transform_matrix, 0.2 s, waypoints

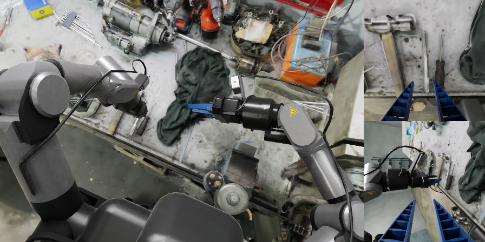R 392 80 227, -14 91 -39, 13 -37 -92, 33. L 336 285 65, -1 1 -100, 1 -100 -1, 35. Camera 141 10 996, 25 11 -96, 40 -92 0
right matrix: 0.981 0.130 -0.141 0.392 0.180 -0.372 0.910 0.080 0.066 -0.919 -0.389 0.227; gripper: 0.033
left matrix: 1.000 0.008 -0.006 0.336 0.008 -1.000 0.007 0.285 -0.006 -0.007 -1.000 0.065; gripper: 0.035

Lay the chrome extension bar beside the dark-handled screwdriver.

right matrix: 0.982 0.129 -0.140 0.392 0.179 -0.372 0.911 0.080 0.066 -0.919 -0.389 0.227
left matrix: 1.000 0.008 0.006 0.338 0.008 -1.000 -0.001 0.284 0.006 0.002 -1.000 0.099; gripper: 0.060
